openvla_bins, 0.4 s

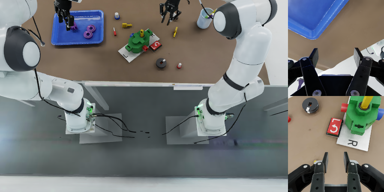R 133 -454 1093, -27 72 63, -84 -50 21, 35. L -434 -385 971, -32 55 78, 67 71 -23, 68. Camera 1001, 1 -31 -95

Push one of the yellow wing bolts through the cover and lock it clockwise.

159 113 141 110 112 115 103 121 126 129 128 128 128 194
